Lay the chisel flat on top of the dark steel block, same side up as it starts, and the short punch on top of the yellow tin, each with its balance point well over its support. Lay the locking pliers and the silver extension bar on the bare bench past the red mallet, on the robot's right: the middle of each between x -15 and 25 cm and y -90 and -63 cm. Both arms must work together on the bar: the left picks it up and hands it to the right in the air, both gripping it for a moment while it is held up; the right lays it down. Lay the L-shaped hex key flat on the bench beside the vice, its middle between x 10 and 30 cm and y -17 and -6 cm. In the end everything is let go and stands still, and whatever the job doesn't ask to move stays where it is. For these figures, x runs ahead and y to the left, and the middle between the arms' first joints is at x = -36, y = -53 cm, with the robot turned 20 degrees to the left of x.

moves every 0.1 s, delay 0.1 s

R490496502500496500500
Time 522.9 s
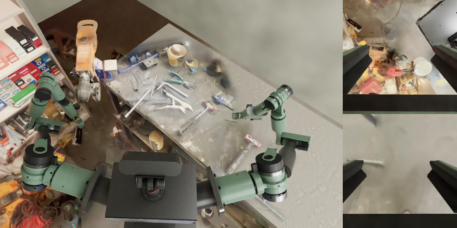C561 R607759391502595530600499497077e646742353 L379758380501600492575493434076e338735367

R479492503500492500500
R463486507500486501500e487483525
R452482509500481501500e483476531
R444482511501478501500
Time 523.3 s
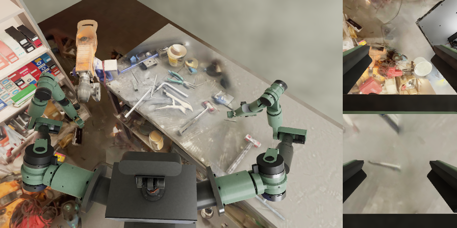C561 R596755394497595531599499511077e640738360 L379758380501600492575493434076e338735367

R440484512501477501500
R437491511501477501500
R437497511500478501500e469489520
R437501511500478501500e469492516
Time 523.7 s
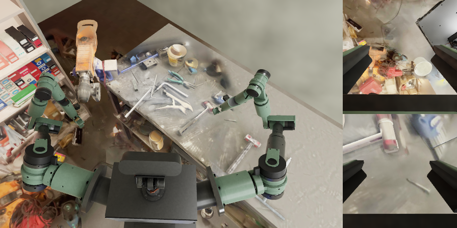C561 R572750400486595529590500543077e628732372 L379758380501600492575493434076e338735367

R437502511501478501500
R437504510500478501500
R437504511500478500500
R441504510500480501500e455503506
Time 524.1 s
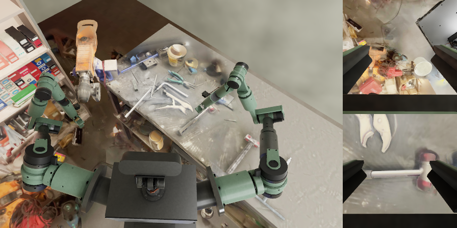C561 R546751406477594524572500570077e614730378 L379758380501600492575493434076e338735367

R445503508500481501500e455505503
R458503505500486501500
R470501503500491501500
R482501501500494500500
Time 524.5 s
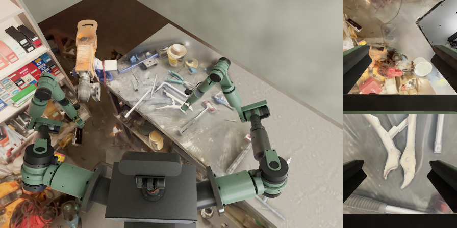C561 R526753410471594518553500585077e599731380 L379758380501600492575493434076e338735367

R489501500500496500500e481507496
R495500499e485509495
R497501497
R499500498
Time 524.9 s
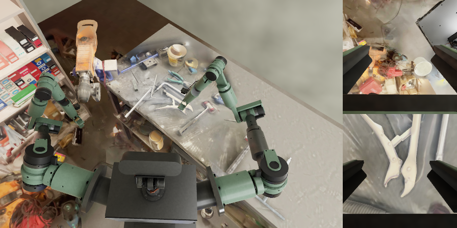C561 R522753411471594518549499587077e594732380 L379758380501600492575493434076e338735367

R499500498
R499500498
R499500498
hold
R495510504499499500500
R492519509499498501500
R493524508
R496526506e494520488
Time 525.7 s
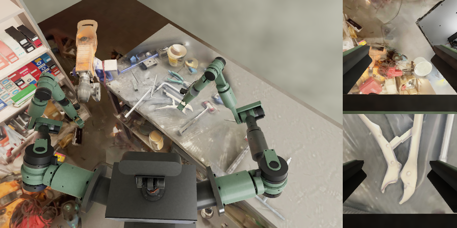C561 R520757413470594516548500588077e594734378 L379758380501600492575493434076e338735367

R498523502e492521487
R498520499
R499513499
R500508500
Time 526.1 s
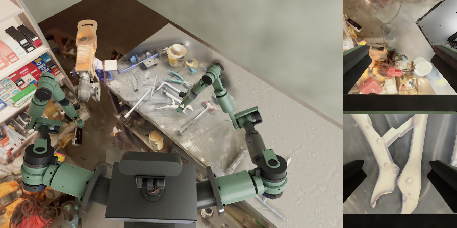C561 R520767414470594516548500588077e593741374 L379758380501600492575493434076e338735367

R500503500e495506496
Re494504497
hold
hold
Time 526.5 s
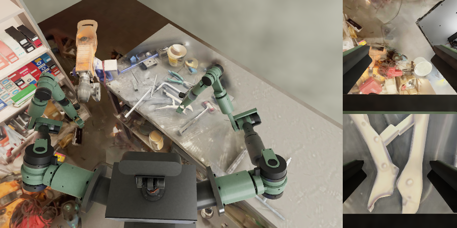C561 R520768415470594516548500588077e592743373 L379758380501600492575493434076e338735367

hold
R500500500500499500471
R500500500500499500471
R500500500500500500478
R500500500500500500484
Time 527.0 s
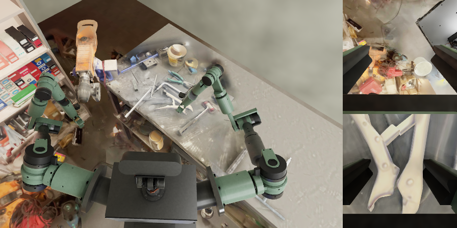C561 R520768415470594516547500588065e592742373 L379758380501600492575493434076e338735367

R500500500500500500484
R500500500500500500484
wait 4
R500489500
R500478500
R510465493500497500490
R519457487501493500490
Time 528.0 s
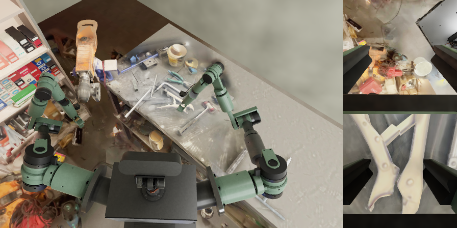C561 R521763413470594515547501589065e592740375 L379758380501600492575493434076e338735367

R535473478501488500490e512496502
R549490471500484500490e527509494
R555500466499484500490
R555501466500483500490
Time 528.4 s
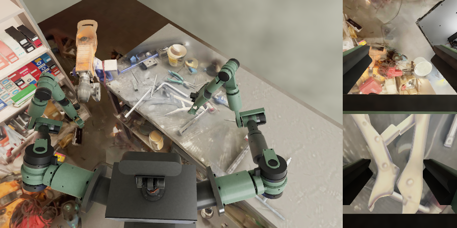C561 R536753402468594509529501596065e599739375 L379758380501600492575493434076e338735367

R555501467500483500490
R555500467500484500490
R554500467500484500490e557498485
R554500467500483500490e564494482
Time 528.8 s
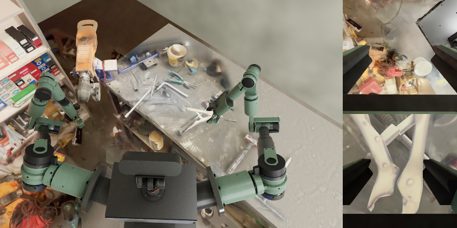C561 R559753387466594501503501600065e616742369 L379758380501600492575493434076e338735367

R551506469500484499490
R546512472500486500490
R528520483500492500490e546504469
R513526492e537504471
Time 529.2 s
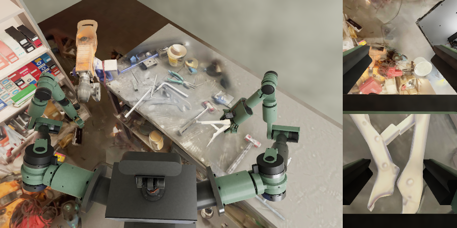C561 R577757375467594494481500598065e637742359 L379758380501600492575493434076e338735367

R505523498
R502518499
R500512500
R500508500
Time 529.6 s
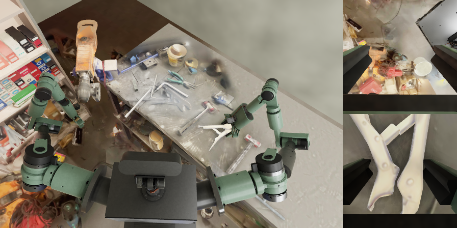C561 R580765374468594494481500598065e646745351 L379758380501600492575493434076e338735367

R499506500
R499505500e506498497
R500502500500499500514e506497498
R501500499500499500511
